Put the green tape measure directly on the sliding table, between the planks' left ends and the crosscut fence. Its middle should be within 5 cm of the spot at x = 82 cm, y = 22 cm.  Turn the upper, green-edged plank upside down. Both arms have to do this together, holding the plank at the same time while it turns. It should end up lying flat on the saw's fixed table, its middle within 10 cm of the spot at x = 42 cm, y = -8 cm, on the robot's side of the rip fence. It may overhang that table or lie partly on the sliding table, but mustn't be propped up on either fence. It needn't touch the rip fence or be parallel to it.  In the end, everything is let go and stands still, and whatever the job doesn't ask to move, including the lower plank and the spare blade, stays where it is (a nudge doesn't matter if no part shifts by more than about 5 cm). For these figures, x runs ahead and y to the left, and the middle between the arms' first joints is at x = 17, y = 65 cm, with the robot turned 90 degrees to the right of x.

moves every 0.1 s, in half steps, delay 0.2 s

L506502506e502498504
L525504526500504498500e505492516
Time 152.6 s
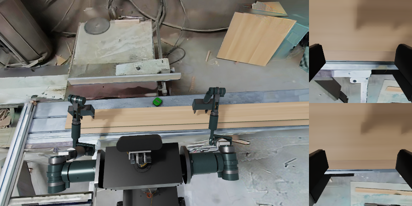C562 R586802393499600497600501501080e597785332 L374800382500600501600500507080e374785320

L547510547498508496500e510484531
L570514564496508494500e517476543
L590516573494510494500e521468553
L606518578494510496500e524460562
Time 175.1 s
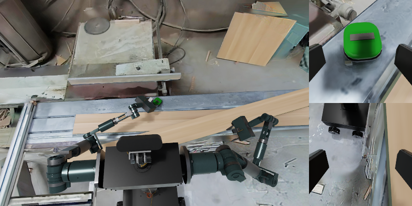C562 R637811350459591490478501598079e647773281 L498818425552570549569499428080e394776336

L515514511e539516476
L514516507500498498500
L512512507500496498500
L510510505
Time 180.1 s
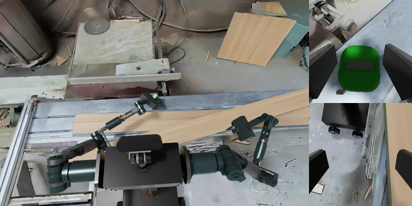C562 R637811350459591490478501598079e647773281 L506816432550570551572500430048e405773338

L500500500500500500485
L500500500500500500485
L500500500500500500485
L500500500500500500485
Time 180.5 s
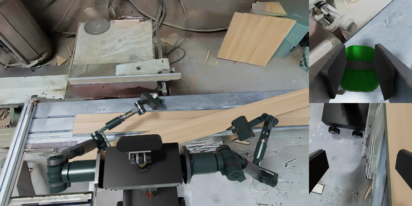C562 R637811350459591490478501598079e647773281 L506816432550570551572500430025e405773338

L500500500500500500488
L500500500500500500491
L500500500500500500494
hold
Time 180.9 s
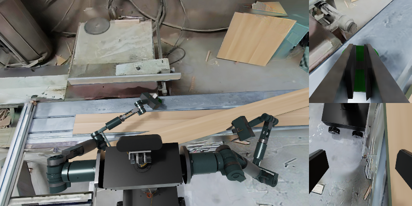C562 R637811350459591490478501598079e647773281 L506816432550570551572500430001e405773338

hold
hold
L500500500500500500540
L500500500500500500540
L500500500500500500540
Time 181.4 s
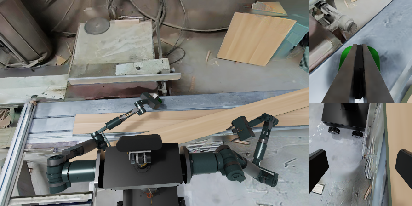C562 R637811350459591490478501598079e647773281 L506816432550570551572500430019e405773338

L500500500500500500540
L500500500500500500527
L500500500500500500506
hold
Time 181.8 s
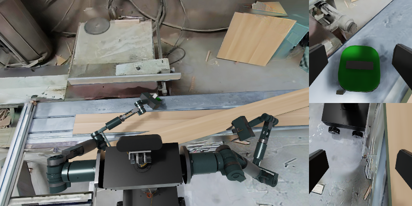C562 R637811350459591490478501598079e647773281 L506816432550570551572500430081e405773338

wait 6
L500510500
L500520500500502500500
L500522500
L498520500500502500500
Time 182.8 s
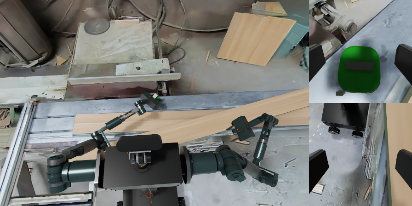C562 R637811350459591490478501598079e647773281 L507817432551569551571500430081e405773338

L498518500
L498516500500502500500
L500514500
L500512500
